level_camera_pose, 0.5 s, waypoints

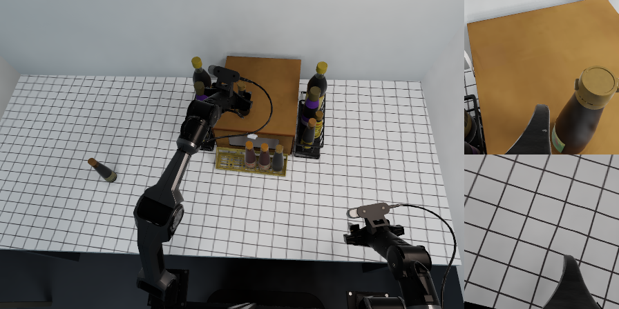R 274 851 182, -9 85 51, 99 1 16, 50. L -54 733 567, 34 59 73, 91 0 -42, 69. Camera 1029, -9 90 43, 100 10 0
R568713295491585551599501516050 L487683392534559573591500458069

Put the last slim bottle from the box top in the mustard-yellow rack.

L490688399534559574591500458070
